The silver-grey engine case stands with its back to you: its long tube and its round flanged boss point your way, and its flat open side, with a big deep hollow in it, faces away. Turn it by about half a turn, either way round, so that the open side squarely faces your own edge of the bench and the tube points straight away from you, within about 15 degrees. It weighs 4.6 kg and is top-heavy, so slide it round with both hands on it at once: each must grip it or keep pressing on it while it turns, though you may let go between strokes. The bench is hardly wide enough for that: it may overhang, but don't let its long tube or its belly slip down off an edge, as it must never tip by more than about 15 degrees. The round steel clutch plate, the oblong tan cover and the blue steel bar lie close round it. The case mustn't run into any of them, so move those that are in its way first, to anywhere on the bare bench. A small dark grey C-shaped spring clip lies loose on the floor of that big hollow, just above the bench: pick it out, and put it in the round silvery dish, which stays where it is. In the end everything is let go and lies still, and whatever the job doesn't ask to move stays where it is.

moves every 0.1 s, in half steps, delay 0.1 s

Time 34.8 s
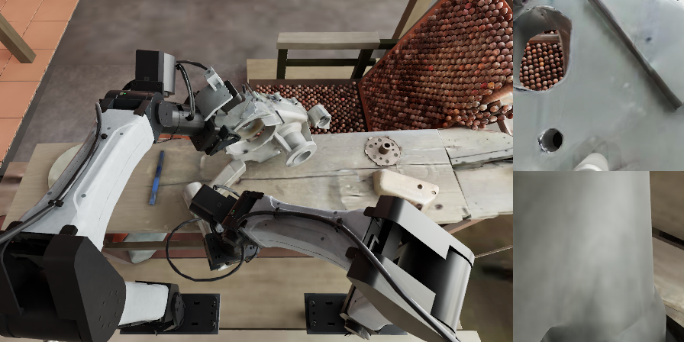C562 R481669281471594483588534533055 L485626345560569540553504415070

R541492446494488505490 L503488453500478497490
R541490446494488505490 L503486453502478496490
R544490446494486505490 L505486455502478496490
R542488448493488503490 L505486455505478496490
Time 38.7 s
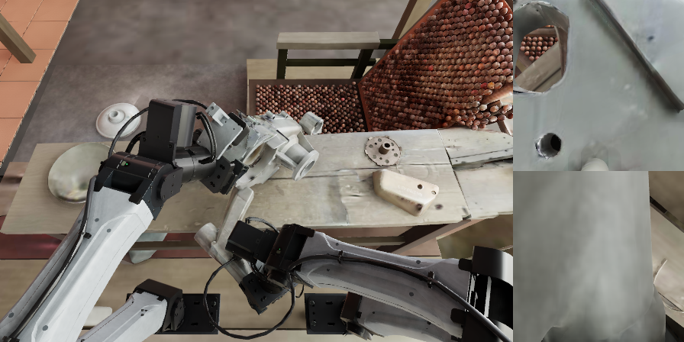C562 R503667262479594473576533556055 L488627326546572551574500433070

R476470502496474527490 L442474493515466519490
R476474502496470527490 L436474488515462519490
R474476503496470527490 L433474487515462519490
R475478505496470527490 L437472489517462517490
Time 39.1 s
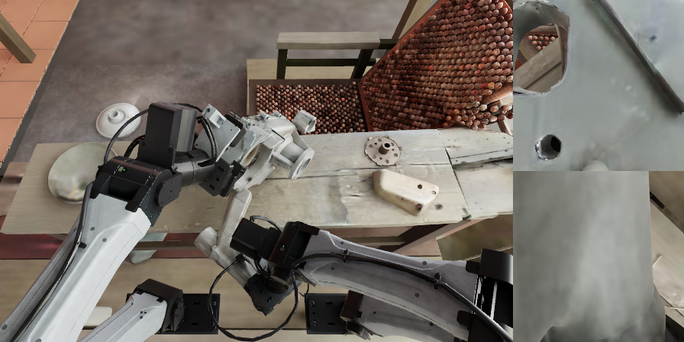C562 R505666261481594470571534561055 L485627324541574554580500439070

R476480509496472527490 L441472491518464516490
R478480510497472525490 L444472494518466516490
R477482513497472525490 L444472494521466516490
R477482516499474524490 L443470497521466516490
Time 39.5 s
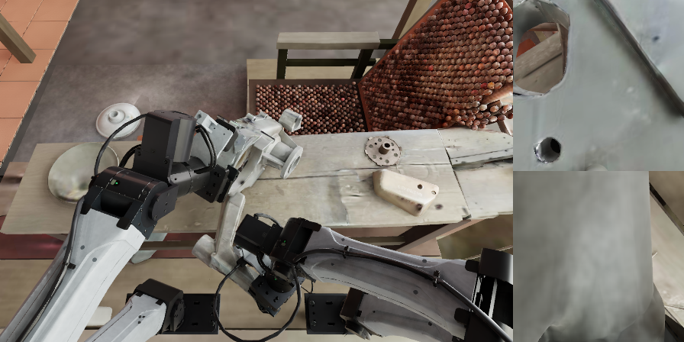C562 R507666261483593466564537568055 L481626321532576557586502449070

R477484519499472524490 L442470498521466516490
R474484521500472526490 L442468501521466516490
R475482526502472524490 L440470505521466516490
R474482529502472524490 L438470506521466516490
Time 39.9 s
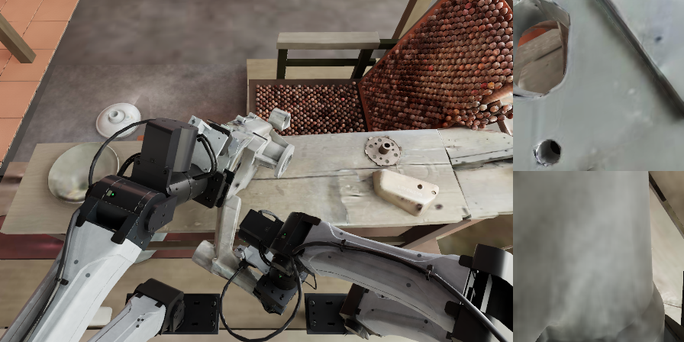C562 R510667261485592463557539573055 L479627318525577559590503457070

R474482531502472524490 L437468508523466515490
R472482535502470524490 L435470509523464515490
R472482538505470525490 L434470510521464516490
R470482540505470525490 L432470511521464516490
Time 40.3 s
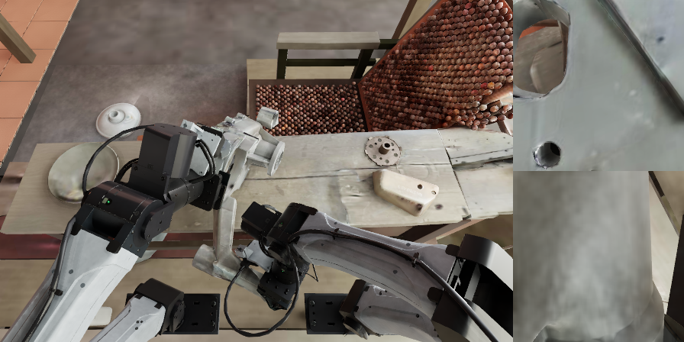C562 R512667263490590458548541577055 L475627317518578560594503467071

R471482541505472525490 L433470513522464518490
R471482544506470526490 L433470513522464518490
R472484548507470525490 L430470513522462518490
R472484551507468525490 L430470513522462518490
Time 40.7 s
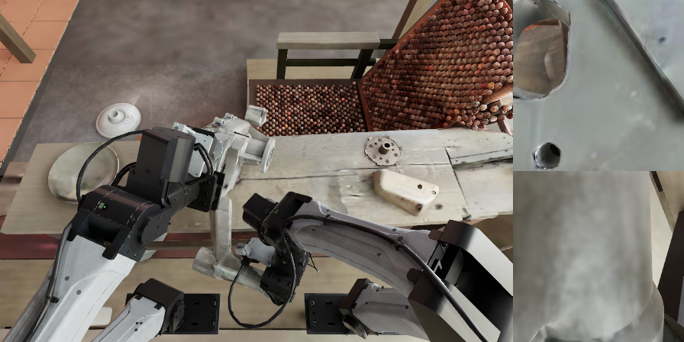C562 R513666265494590456542542580055 L472627316513578561597503475071

R472484554507468525490 L429470514522460518490
R473484558509468527490 L429470514522460518490
R478484562509466527490 L434472514521458519490
R483484568510464528490 L437472515521456519490
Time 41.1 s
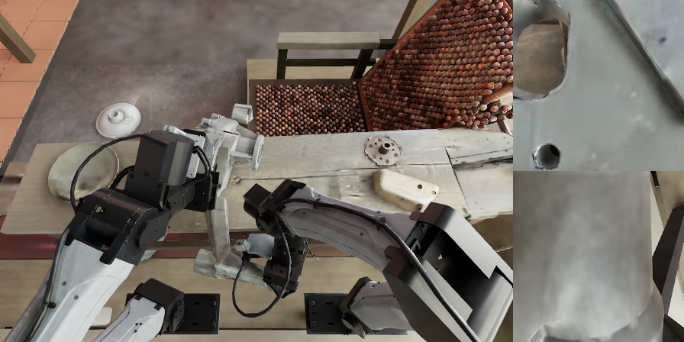C562 R515666269499589454533544583055 L469627315507578562599504485071

R502484578510460528490 L450472515521452519490
R516484587510458528490 L463472517519448518490
R509484575510464528490 L465472518518454519490
R510482576509464527490 L468472518517454517490
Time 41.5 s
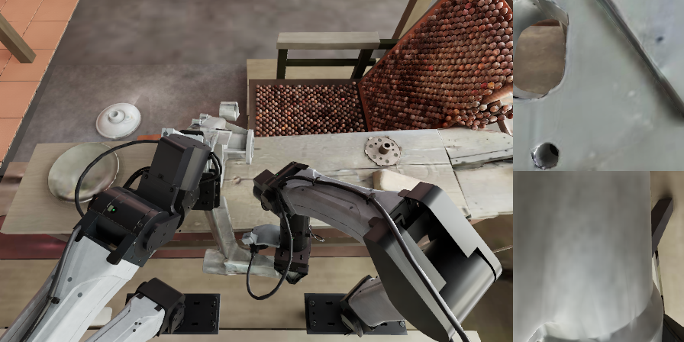C562 R522667277506588453520545587055 L469627315497577564600504499071

R514482581507464528490 L473472517515454519490
R513482580507464528490 L473474517515454519490
R515482583507464528490 L475474517515454519490
R518482583507466525490 L477476516517454517490
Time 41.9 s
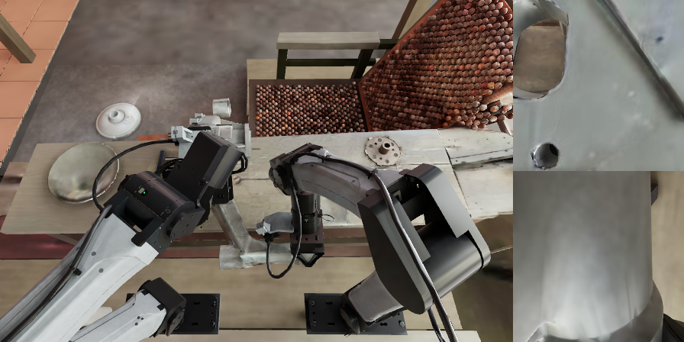C562 R530666286513588454508546589055 L473627316488577562599505514071

R513482577506468526490 L477476516515456519490
R513482580506468526490 L480476516515456519490
R514480581505468525490 L481476515514456520490
R507480572502470524490 L477474513514460520490
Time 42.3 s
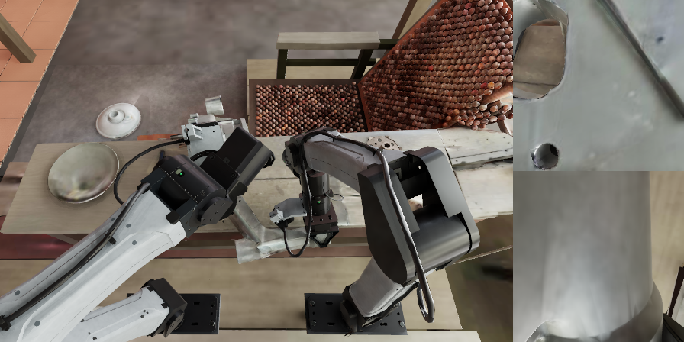C562 R538667297519588457494545589055 L477627318478577560596505529071

R507478572502470524490 L479474515514460520490
R507478572500472523490 L481474515514460520490
R501480558499476521490 L479472515514466520490
R501478558498476520490 L480472514512466521490
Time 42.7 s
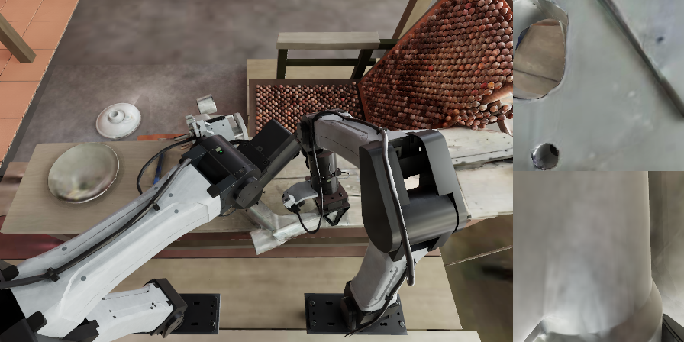C562 R544667310524589461479544587055 L481628321468577556589505544071

R501478556497476518490 L480474514512468521490
R498480545495480517490 L480474514512472521490
R496478537495482517490 L478474510509474521490
R495480525494486515490 L476474509509478521490
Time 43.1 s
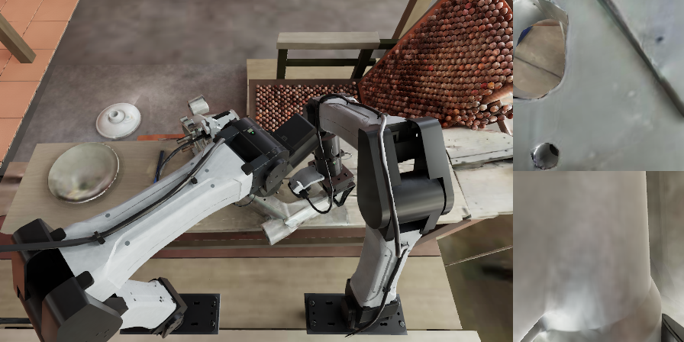C562 R548667321527590465467543584055 L483628322461577551582505557071

R493480516494488512490 L476474509509482521490
R492482506494492512490 L475474507510488522490
R493486498495496509490 L475476505510490522490
R494492489496500511490 L478478505512496521490
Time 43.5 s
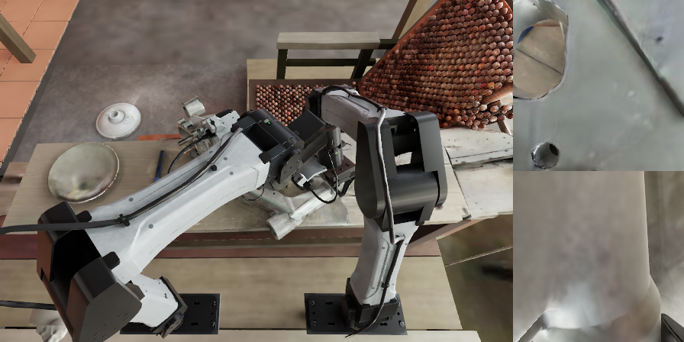C562 R549667327527590467460542582055 L485628323457576548578505563071

R496496483498502510490 L480480504512498521490
R499502480499506508490 L481484502515500521490
R496502480499504508490 L480484504514500520490
R498506478500506510490 L483486504515500519490
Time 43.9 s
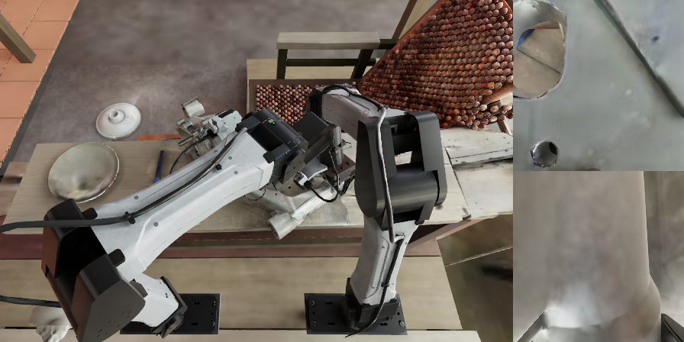C562 R549667328527591467459542581055 L485627323455575548577506563071

R501512476502508509490 L487490503515502519490
R504516476503508510490 L490492503517502517490
R501516476502508509532 L488492504515502516528
R502516477501508507532 L487492506514502514528
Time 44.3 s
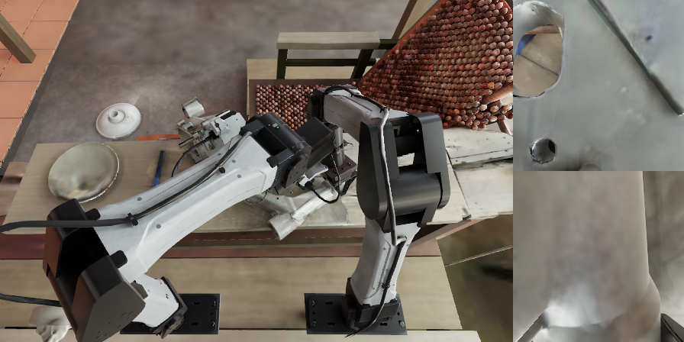C562 R549667327526591469460540583057 L485627323454573551578506563072

R501516479498504507527 L487494506510502512524
R509512470490488503500 L483506498499504514500
R515508465486480501500 L482512497493506516500
R514508463484476503500 L485516494490506513500
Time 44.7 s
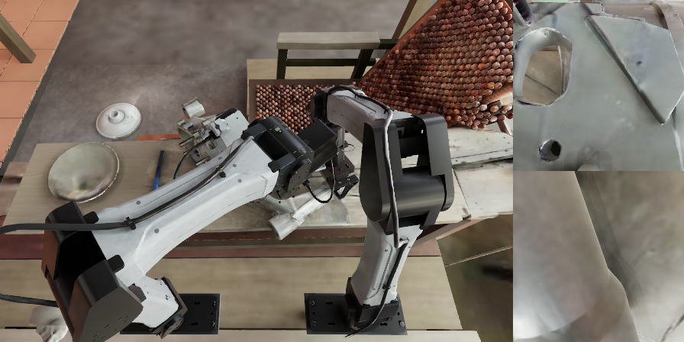C562 R548668329520594472471533590086 L486624324453567557576500565097

R513506469487476503500 L487516493489506512500
R511502478490476503500 L492512493491504508500
R508498488493478503500 L496508495494502505500
R508498494494482502500 L497504497
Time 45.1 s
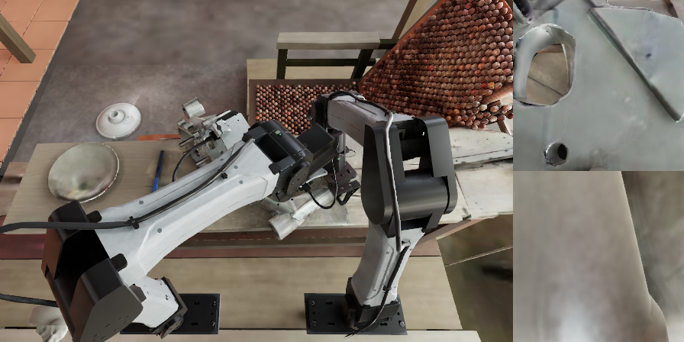C562 R548669325520593469468536587086 L485626324451567556578505563097

R507498497496486501500 L497504497
R506500498496490501500 L497504497
R505500496497492500500 L497504497
R503500497 L499504498
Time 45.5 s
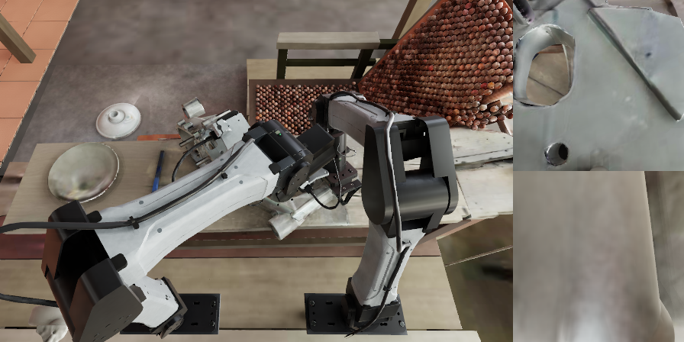C562 R549669325520593469463537585086 L484626324451567556578506562097

R503500495 L499504498
R503498495 L500504500
R503500495 L500504500
R503500495 L500504500
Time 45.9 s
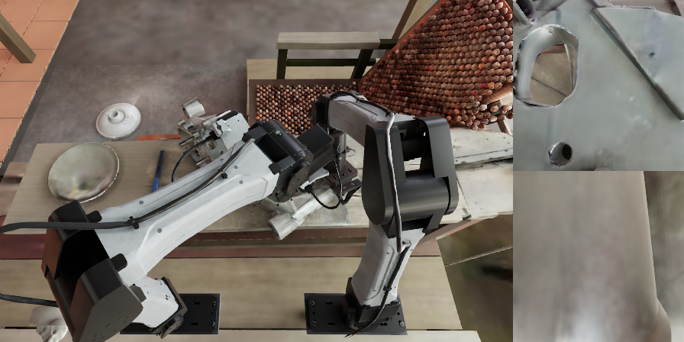C562 R549669325520593470461536585086 L484626324450567556578507562097

R503500495 L500504500
R503500495 L500504500
R500484500500500500500 L508482494503500497500
R495470504504500505500 L516462487507500497500
R487438513513500510500 L518420488512506496500
R476412522524500517500 L521384491515514496500
R466406522535502521500 L495392517510518497500
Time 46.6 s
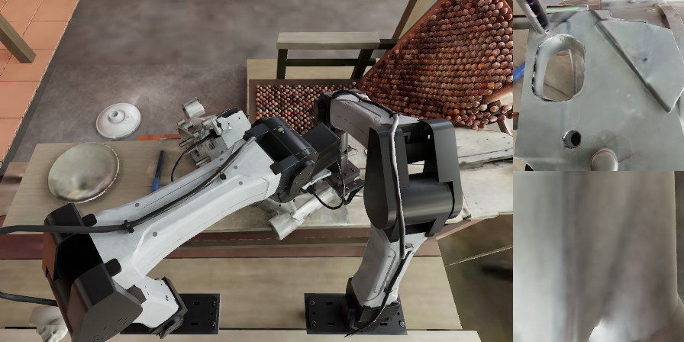C562 R549665324521593470459536584086 L486620322452567557579504562097

R460414514539504523500 L467414539504518499500
R460440504532504520500 L459440541501516502500
R459460497525504518500 L461456557500516497500
R456472500522504518500 L473468565499518493500
